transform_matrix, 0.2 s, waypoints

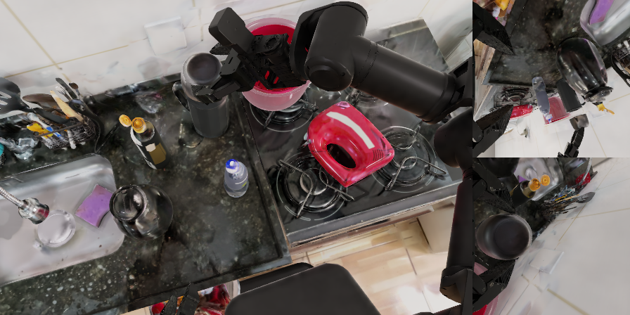R 599 -1 398, 49 56 -66, 75 -66 0, 90. L 183 146 257, 74 -51 -43, 12 -53 84, 95. Camera 156 45 1170, 28 -8 -95, -28 -96 0
right matrix: 0.437 0.752 0.493 0.599 0.499 -0.659 0.563 -0.001 0.748 0.000 -0.664 0.398; gripper: 0.090
left matrix: 0.657 0.118 0.745 0.183 0.676 -0.529 -0.513 0.146 0.333 0.840 -0.427 0.257; gripper: 0.095

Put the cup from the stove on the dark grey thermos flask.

right matrix: 0.437 0.752 0.494 0.599 0.499 -0.659 0.562 -0.001 0.748 0.001 -0.663 0.392; gripper: 0.049
left matrix: 0.656 0.119 0.745 0.183 0.677 -0.529 -0.512 0.146 0.333 0.840 -0.428 0.257
